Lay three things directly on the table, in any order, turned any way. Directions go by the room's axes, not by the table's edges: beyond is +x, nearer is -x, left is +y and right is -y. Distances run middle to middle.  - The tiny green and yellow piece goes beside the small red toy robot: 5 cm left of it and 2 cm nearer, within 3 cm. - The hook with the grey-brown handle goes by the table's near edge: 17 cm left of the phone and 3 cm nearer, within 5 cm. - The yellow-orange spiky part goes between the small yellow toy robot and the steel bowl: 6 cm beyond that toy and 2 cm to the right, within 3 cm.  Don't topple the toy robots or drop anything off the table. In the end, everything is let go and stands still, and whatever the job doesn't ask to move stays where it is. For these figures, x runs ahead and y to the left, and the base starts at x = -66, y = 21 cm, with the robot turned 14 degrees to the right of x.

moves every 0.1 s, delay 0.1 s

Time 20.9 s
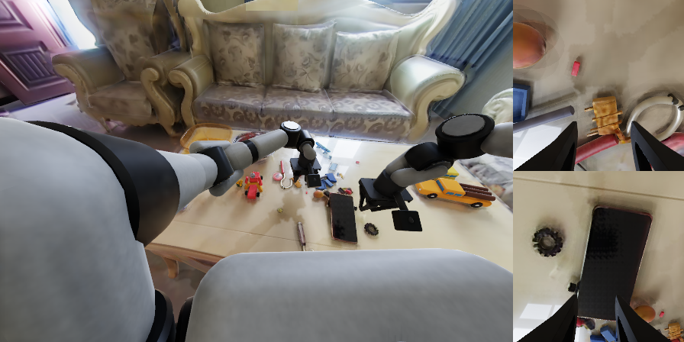C545 R582602316499600500400499504029e617506256 L546623361499600499400499490041e478554310

L502499500
hold
hold
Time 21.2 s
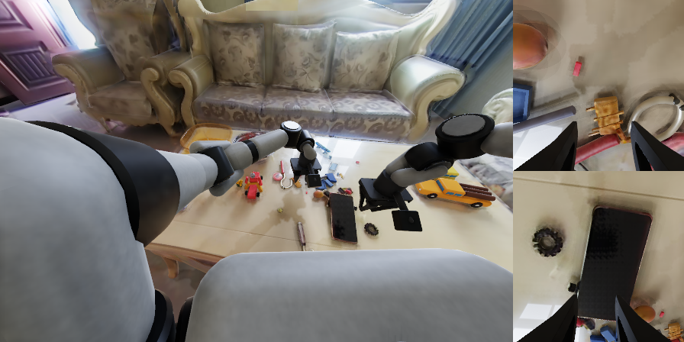C545 R582602316499600500400499504029e617506256 L547623361500600499400499491041e478554310

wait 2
L499507502500498499500
L497514505500497499500
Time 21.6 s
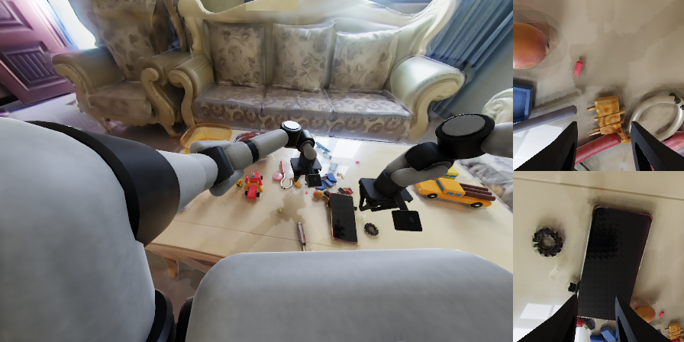C545 R582602316499600500400499504029e617506256 L547623362500600500400500491041e478554310

L497518503
L497521499
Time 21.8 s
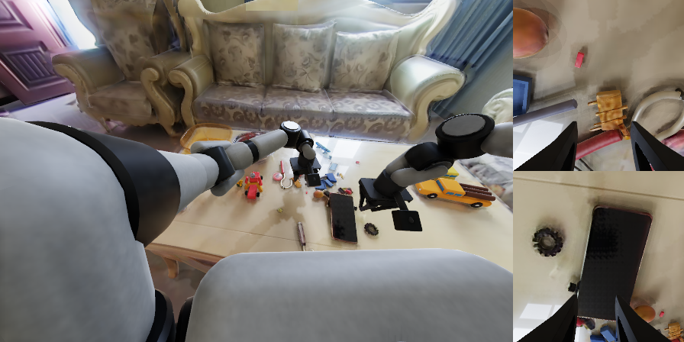C545 R582602316499600500400499504029e617506256 L546625364501600501401501489041e479554309

L500516497e506499500
L501512498e505497500
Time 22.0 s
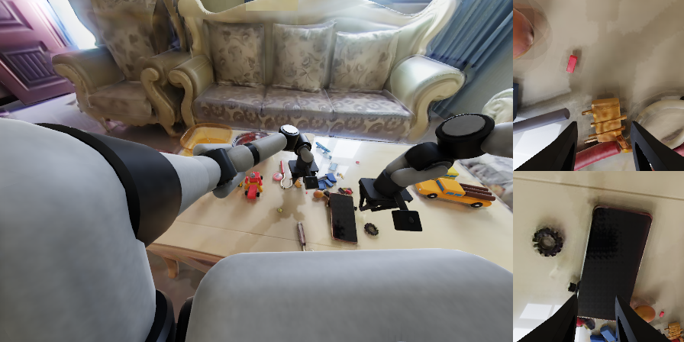C545 R582602316499600500400499504029e617506256 L546628364501600501401501488041e480555309

L499507499500499501495
L501502499500500500495
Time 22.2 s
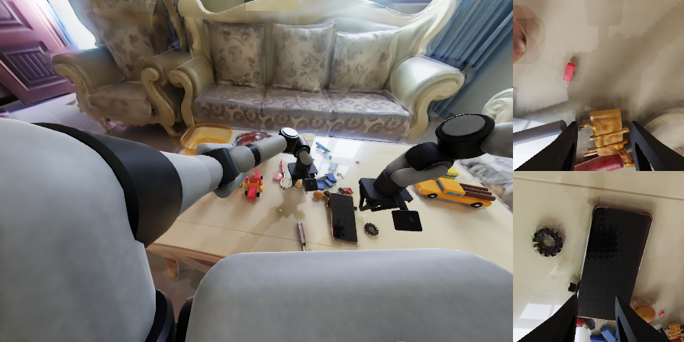C545 R582602316499600500400499504029e617506256 L546631363501600500401501488040e481554309

L499502499500500501490
L499502499500499501490
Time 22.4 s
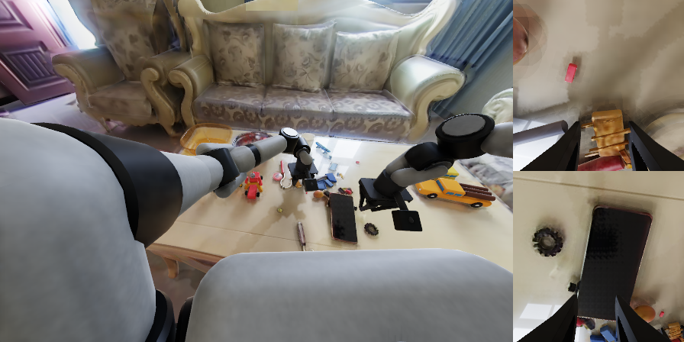C545 R582602316499600500400499504029e617506256 L546631363501600500401501488035e481554309

L499502499500499501490
L499502499500500501495
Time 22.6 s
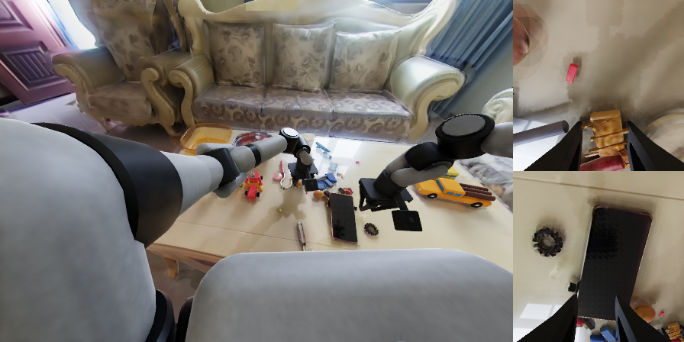C545 R582602316499600500400499504029e617506256 L546631363501600500401501488034e481554309

L499502499500500500495
L499502499500500500495
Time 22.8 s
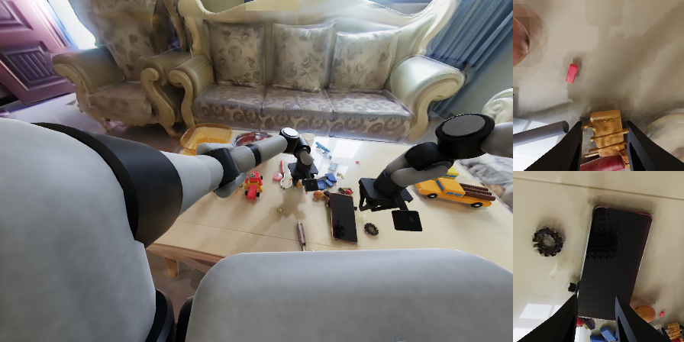C545 R582602316499600500400499504029e617506256 L546631363501600500401501488034e481554309

L499501500500500500505
hold
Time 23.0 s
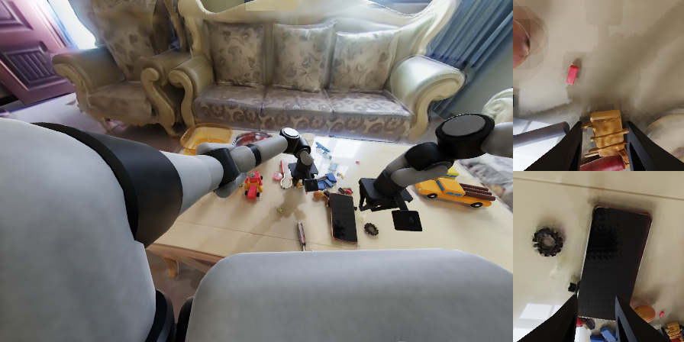C545 R582602316499600500400499504029e617506256 L546631363501600500401501488034e481554309

hold
L499495500
L500489500
L499486501
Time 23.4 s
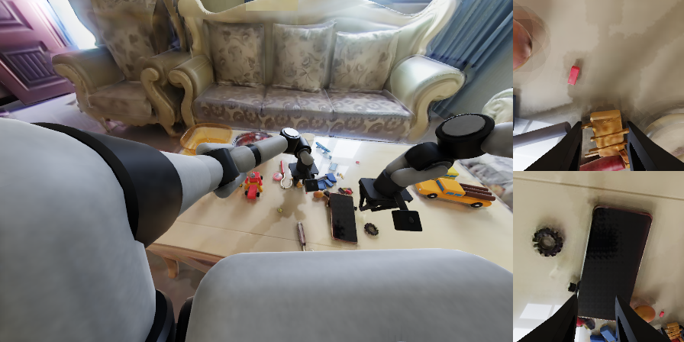C545 R582602316499600500400499504029e617506256 L547630363501600500401501489034e480554309

L498484502
L494484502
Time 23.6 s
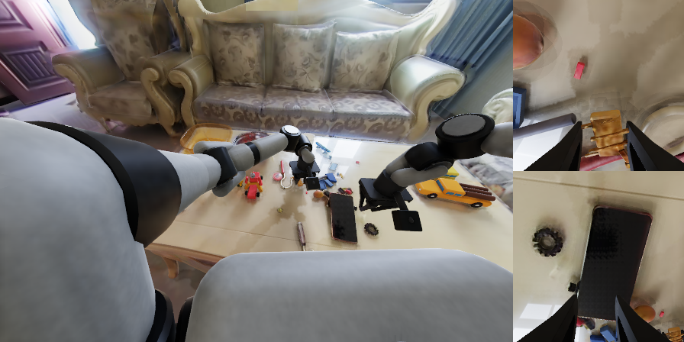C545 R582602316499600500400499504029e617506256 L547627363502600500401502489034e479553310

L490483503
L476481506500500499500e478483502
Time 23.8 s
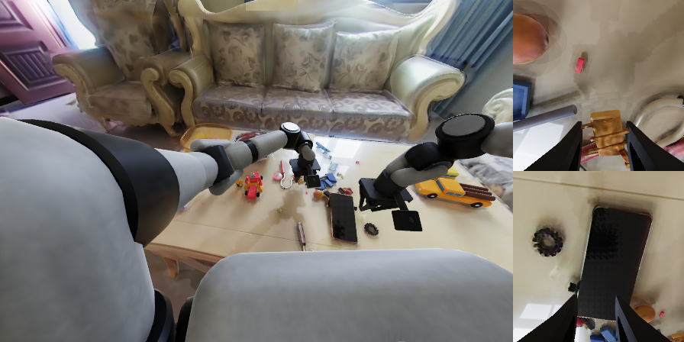C545 R582602316499600500400499504029e617506256 L546624363502600500401502489034e477552310

L465480509500500498500e469480501
L449480514501501497500
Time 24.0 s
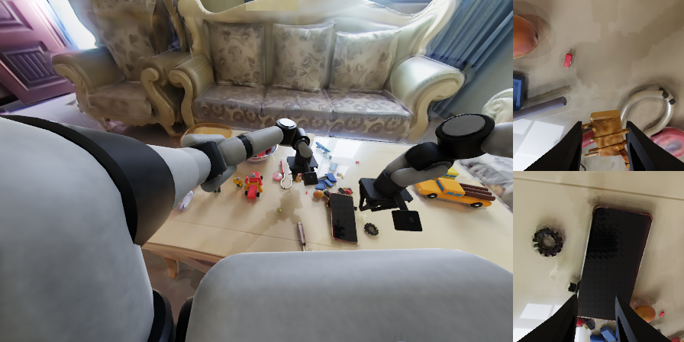C545 R582602316499600500400499504029e617506256 L542621363502600500401502489034e473550310

L441483513501502495500
L436487514501502494500
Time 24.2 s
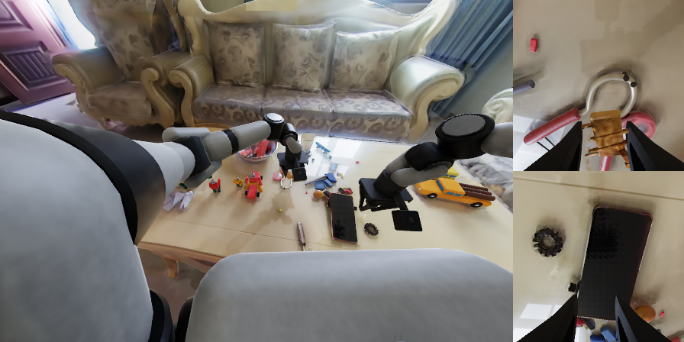C545 R582602316499600500400499504029e617506256 L532617364505600500401505491034e465546309

L435491515501502495500
L436494513500502494500
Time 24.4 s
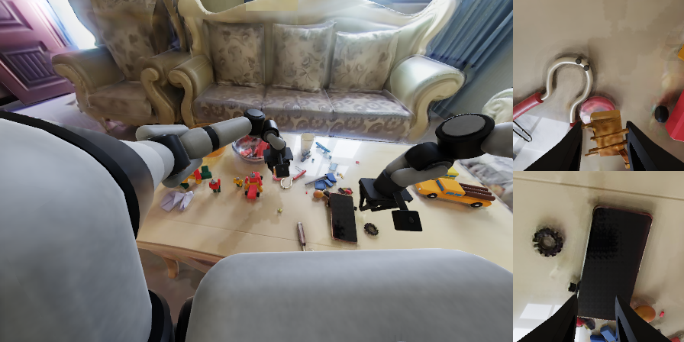C545 R582602316499600500400499504029e617506256 L520616367509600500401509492034e457544307

L438496512500502494500
L438502512501502495500
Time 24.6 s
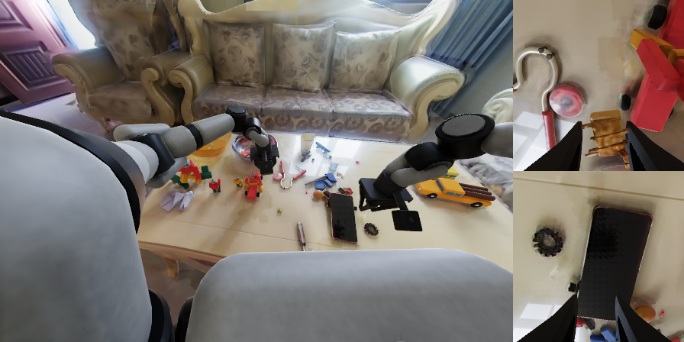C545 R582602316499600500400499504029e617506256 L509614368514599500401514495034e451543305

L440507511501502496500
L452514506499501496500
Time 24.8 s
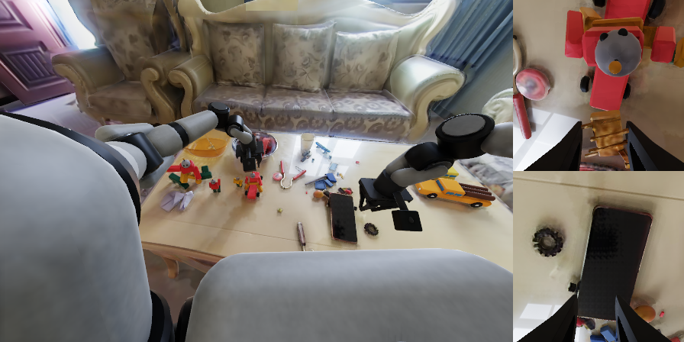C545 R582602316499600500400499504029e617506256 L496613372518598502402518497034e447543304

L461518504498501497500
L478519501
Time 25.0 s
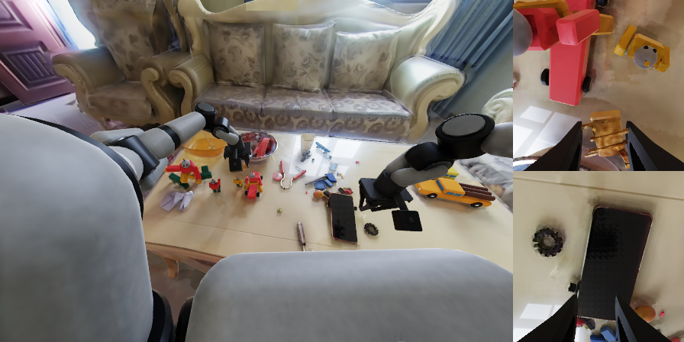C545 R582602316499600500400499504029e617506256 L486616373519598502402519497034e445545303

L492519499
L503510497
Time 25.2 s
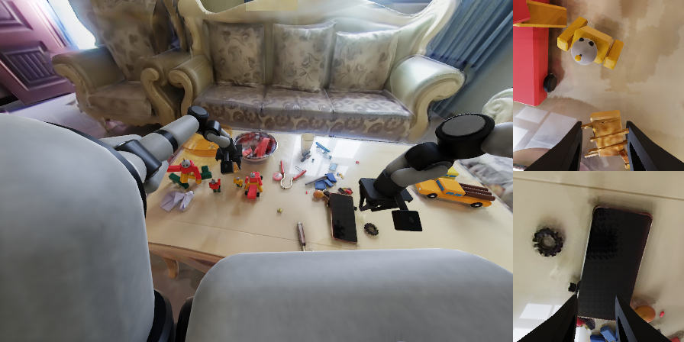C545 R582602316499600500400499504029e617506255 L480620374519598502402519496034e446547303

L504502498
hold
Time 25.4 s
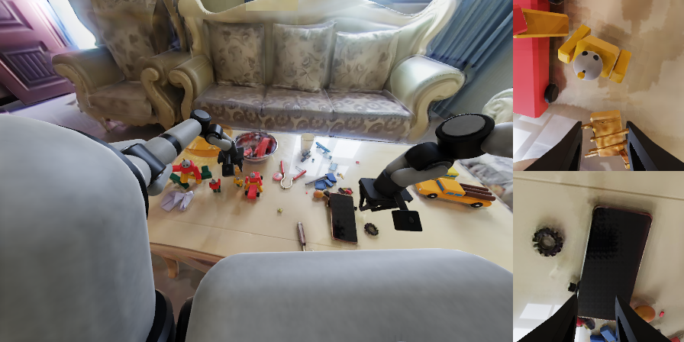C545 R582602316499600500400499504029e617506256 L482622373520598501402520497034e446549303

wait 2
L503505502
L505511504500500499500
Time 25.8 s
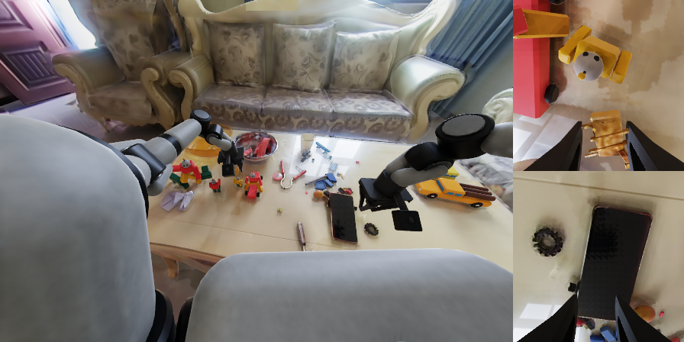C545 R582602316499600500400499504029e617506256 L482622374520598501402520497034e447549303

L507515502
L507517498
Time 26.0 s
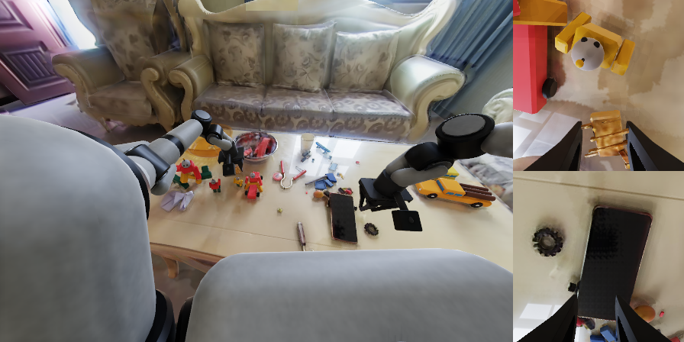C545 R582602316499600500400499504029e617506256 L482624375520598502402520497034e448551304

L504513498
L502510498
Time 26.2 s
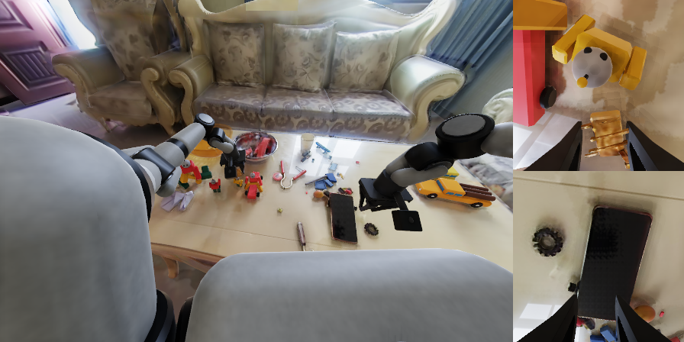C545 R582602316499600500400499504029e617506256 L483627375520598502402521497034e450553304

L502506499500501499514
L501503499500501499510e502496501
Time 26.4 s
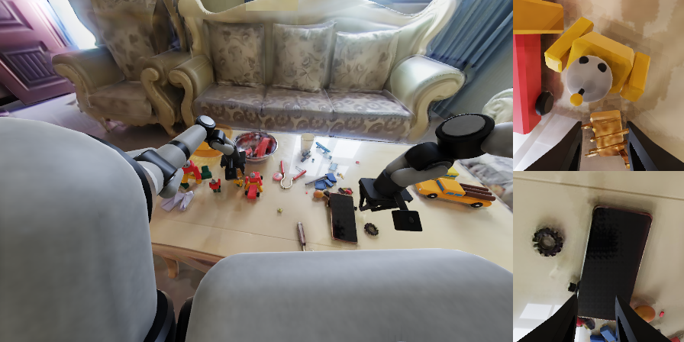C545 R582602316499600500400499504029e617506256 L483628375521598502402521497035e450554304

L501501499500500499506e501494502
hold
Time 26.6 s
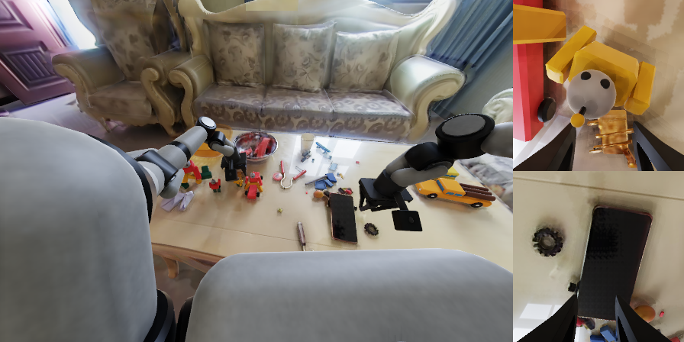C545 R582602316499600500400499504029e617506256 L484629374522597501403522498044e451554304

L499499502
L498500501
